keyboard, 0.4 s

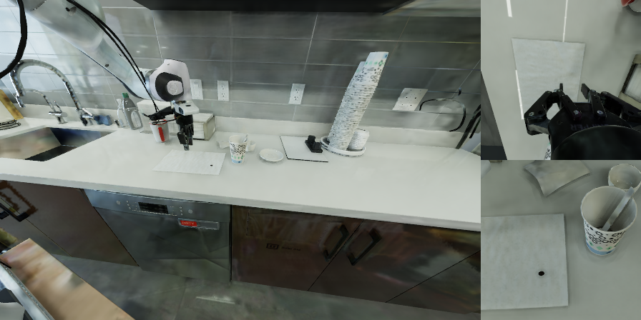R -244 325 633, -2 100 0, 4 0 100, 50. Camera 374, 2 53 85, 100 -3 0

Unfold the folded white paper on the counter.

> d3 f11 w2 e1
